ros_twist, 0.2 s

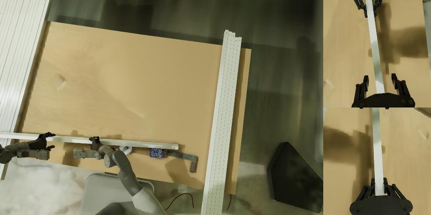R 410 116 54, 26 66 -70, 90 9 42, 18. L 378 298 82, 38 -47 -80, -91 -3 -41, 55. Camera 360 -260 1466, 20 4 -98, 18 -98 0

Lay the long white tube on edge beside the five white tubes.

right_twist: {linear: {x: 0.002, y: -0.004, z: 0.053}, angular: {x: -0.09, y: -0.02, z: -0.01}}
right_gripper: {position: 0.000}
left_twist: {linear: {x: -0.058, y: 0.039, z: 0.118}, angular: {x: 0.00, y: -0.01, z: -0.02}}
left_gripper: {position: 0.066}
